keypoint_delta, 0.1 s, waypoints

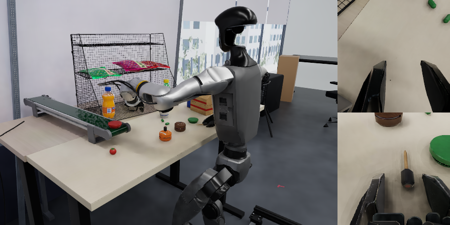R 183 435 1136, -87 41 -27, -30 0 95, 40. L -128 339 1037, 11 71 70, 99 1 -16, 35. Camera 443, 0 32 95, 100 -1 0

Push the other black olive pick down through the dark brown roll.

R499502501498500506502501498 L500501500505499499496499502
